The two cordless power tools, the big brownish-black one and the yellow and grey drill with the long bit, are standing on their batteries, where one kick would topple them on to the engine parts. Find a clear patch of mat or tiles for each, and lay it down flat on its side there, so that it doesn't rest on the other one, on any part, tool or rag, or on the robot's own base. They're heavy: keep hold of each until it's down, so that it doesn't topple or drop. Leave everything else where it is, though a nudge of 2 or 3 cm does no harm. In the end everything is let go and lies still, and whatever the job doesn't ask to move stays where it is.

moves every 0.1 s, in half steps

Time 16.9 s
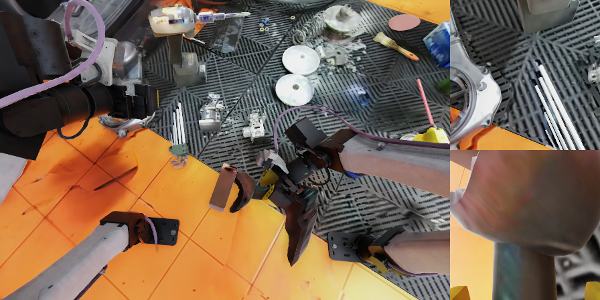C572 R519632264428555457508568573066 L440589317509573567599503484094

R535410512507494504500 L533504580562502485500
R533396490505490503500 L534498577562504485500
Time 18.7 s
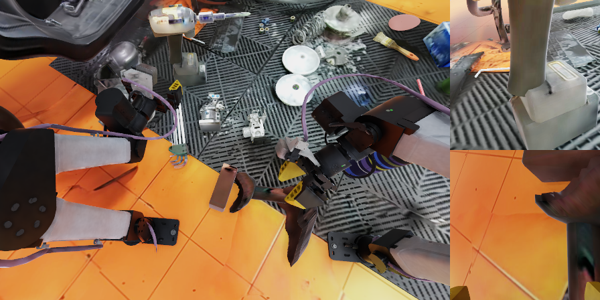C572 R526609262431557456503564577066 L446609346527513595595514471094

R505482494 L503490495507504502500
R505482494 L503494495505504503500
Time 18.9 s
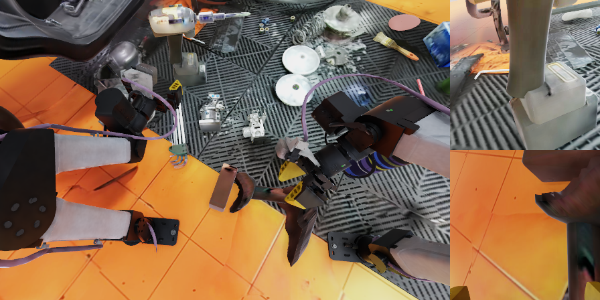C572 R526609262431557456503564577066 L446609346528513595594515471094

R504484493 L501494496505502503500
R505484494 L501494496
R505484494 L501494496
R505484494 L501494496
R505482494 L501494496
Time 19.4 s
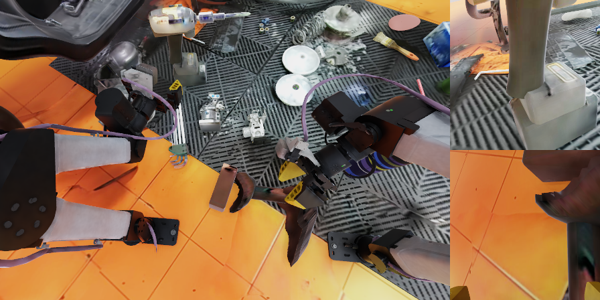C572 R526609262431557456503564577066 L446609346528513595594515470094

R505482494 L501494496
R503484495 L501494496
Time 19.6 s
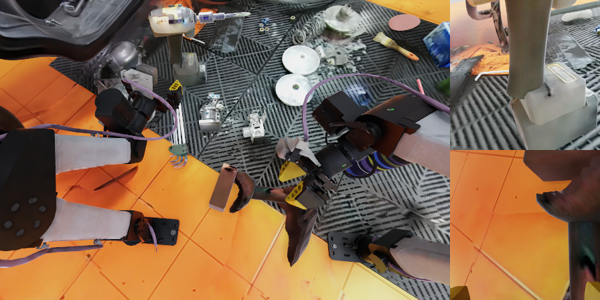C572 R526609262431557455503564577066 L446609346528512595594516470094

R503486495 L501496498
R503486495 L501496498
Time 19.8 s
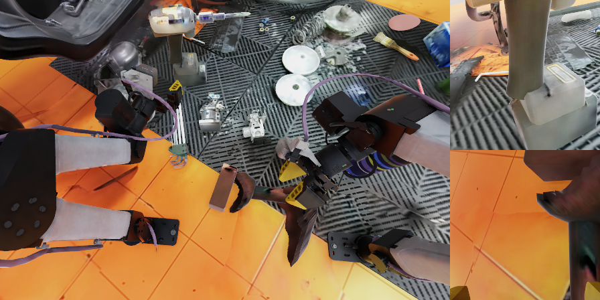C572 R526609262431557455504564577066 L446609346528512595594516470094

R503486495
R503486495
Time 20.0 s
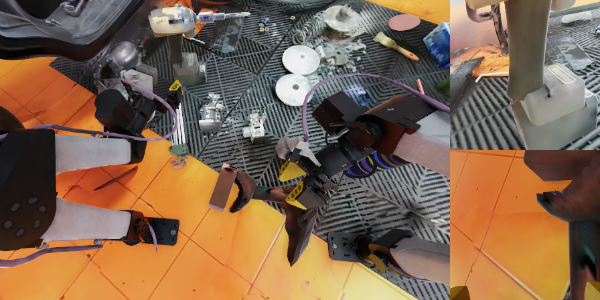C572 R526609262431557455504564577066 L446609346528511595594516470094

R503486495
R503486495
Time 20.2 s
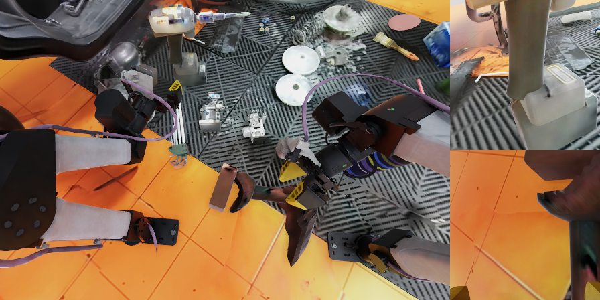C572 R527608262431557455504564576066 L446609346528511595594516470094

R501486498
R499488498
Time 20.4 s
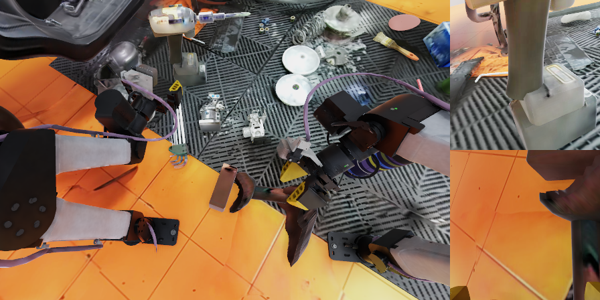C572 R527608262431557455504564577066 L446609345528511595594516470094

R499494498
R499496498
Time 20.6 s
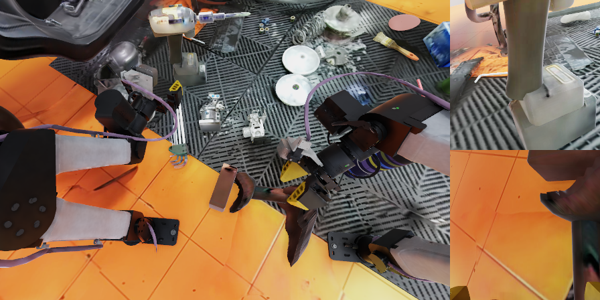C572 R527607261431557455503564577066 L446609345529511595594516470094

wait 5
L509502529501504496500
L518504557502506493500
L529512596502508493500
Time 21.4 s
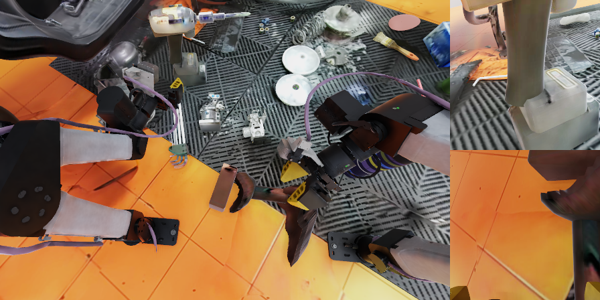C572 R527607261431557455503564577066 L447609350530510595594516469094

L539520614500508494500
L539510607499508496500
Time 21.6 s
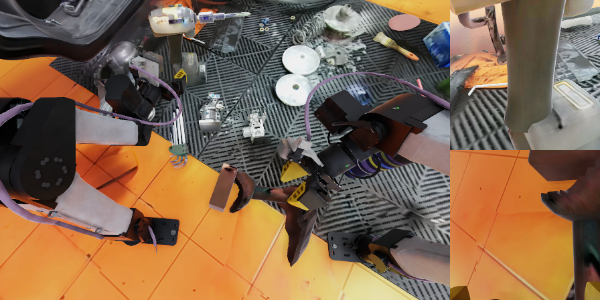C572 R527607261431557455503564577066 L449610359532509594593516467094

L534502596496506499500
L522504573494504502500
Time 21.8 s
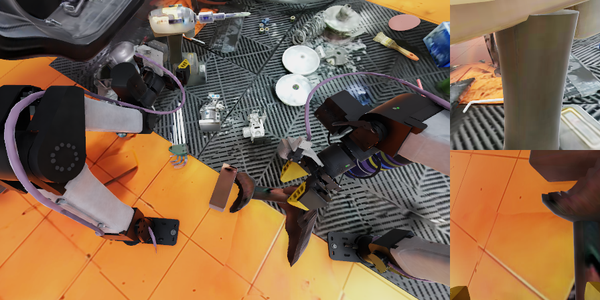C572 R527607261431557455503564576066 L451607367533506594593517466094

L518514559490502503500
L517534543486502502500
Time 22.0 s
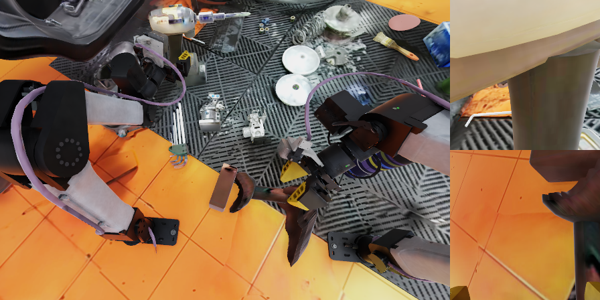C572 R527607261431556455503565576066 L452606371534505594592517466094

L517540536484502503500
L512538526486500502500
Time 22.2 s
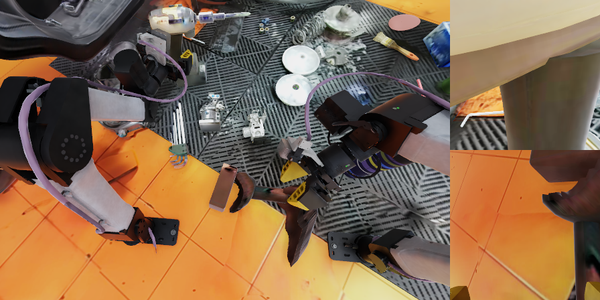C572 R527607261431556455503565576066 L453607373534507594592517465094

L509532516490500501500
L505528511492500500500
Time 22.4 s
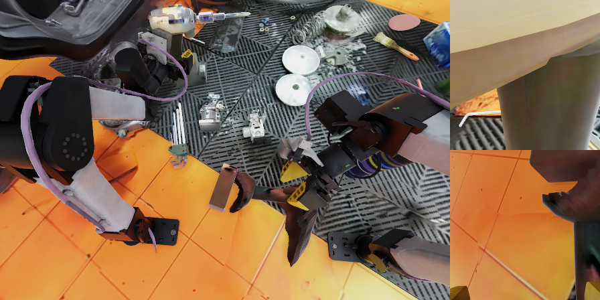C572 R527607261431556455503565576066 L453607374534508594592517465094

L505526511492500500500
L505526511492500500500
L505526511492500500500
L507526510492500500500
L505526511492500500500
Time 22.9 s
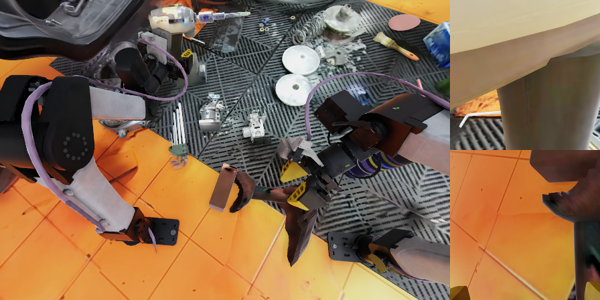C572 R527607261431556455503565576066 L453607374534508594592517465094

L505528509492500500500
L506528506492500500500
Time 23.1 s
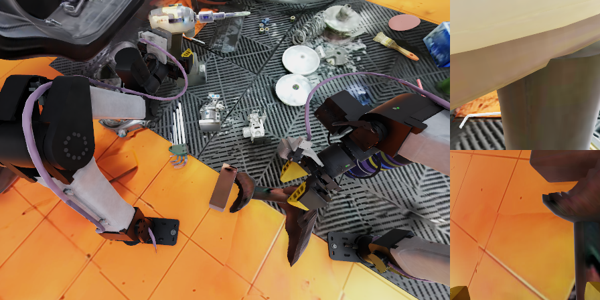C572 R527607261431556455503565576066 L453607374534507594592517465094

L506528506490500501500
L506528506490500501500
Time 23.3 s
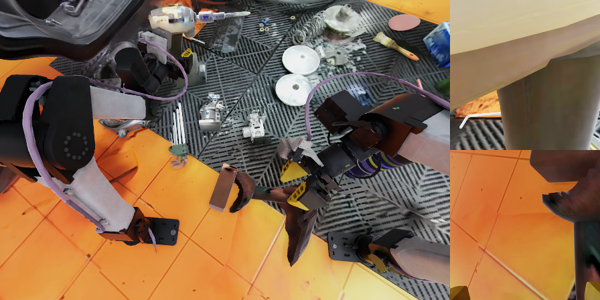C572 R527607261431556455503565576066 L453607374534507594592517465094

L506528506490500501500
L504530501490500501460
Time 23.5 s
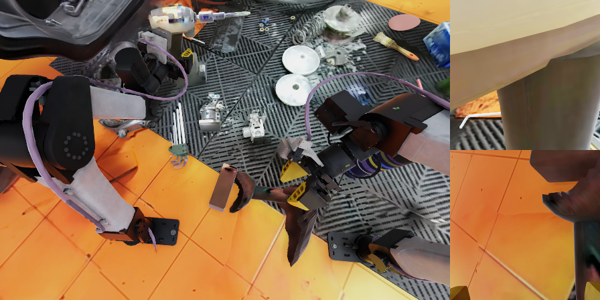C572 R527607261431556455503565576066 L453607374534507594592517465085

L505530494490500501460
L504532493490500501460
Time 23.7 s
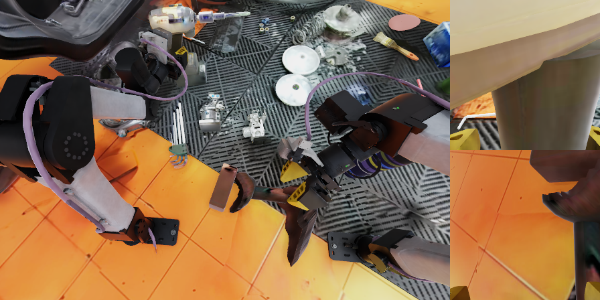C572 R527607261431556455503565576066 L455607374536507593591517463051

L501534489490498501460
L496532493490496501460
